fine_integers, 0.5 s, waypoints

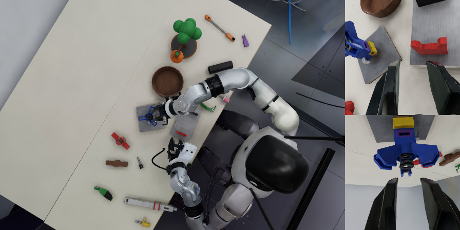R 364 71 125, 46 51 -73, -67 73 9, 25. L 245 111 92, 45 -60 -66, -89 -22 -41, 25. Camera 293 65 1083, 2 -3 -100, -83 -56 0
36447,7138,12456,-8454,22869,4535,2541,24465,11109,9156,20069,-18716,12154,2539

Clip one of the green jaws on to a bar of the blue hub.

36459,7127,12507,-8456,22850,4548,2498,21239,5727,8079,14875,-25472,8224,2535
